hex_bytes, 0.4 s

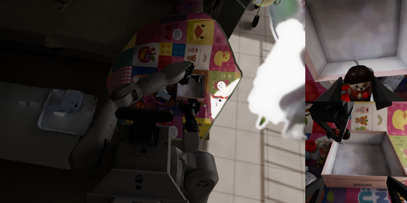R 241 1192 451, 8 37 93, 100 -3 -7, 89. L 209 1207 598, 1 100 4, -23 4 -97, 41. Camera 1322, 0 94 35, 100 0 0

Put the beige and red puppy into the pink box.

800800800800800800024800845B567F27FC7F6FFF
